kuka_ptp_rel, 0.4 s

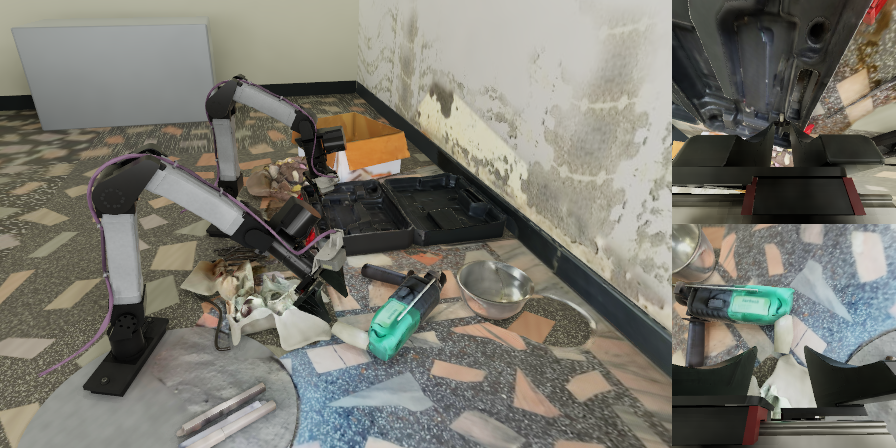R joints 24 97 56 0 29 35, 423 -196 111, 80 -19 -57, -34 -93 -17, 75. L joints 3 90 65 -53 -1 66, 302 359 106, 21 2 -98, -87 -46 -20, 24. Camera 523 -958 729, -12 87 -48, 99 13 0

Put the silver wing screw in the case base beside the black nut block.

R: GRIP(76.2)
L: PTP_REL {A1 8.34, A2 3.89, A3 3.78, A4 -1.53, A5 -0.06, A6 5.91}
L: GRIP(0.0)
